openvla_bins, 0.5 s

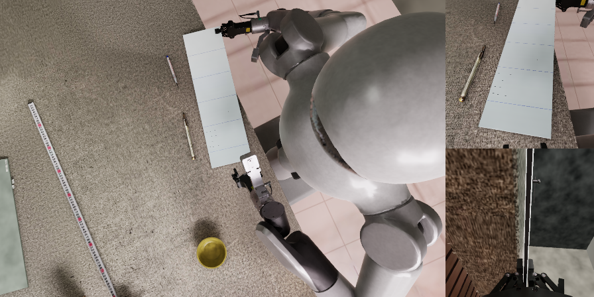R -19 -470 1073, -99 13 7, -9 -13 -99, 6. L 70 71 903, -27 -46 84, 91 -41 7, 45. Camera 996, 0 -16 -99

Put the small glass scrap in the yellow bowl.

121 125 88 144 178 121 0 128 128 128 128 128 128 169
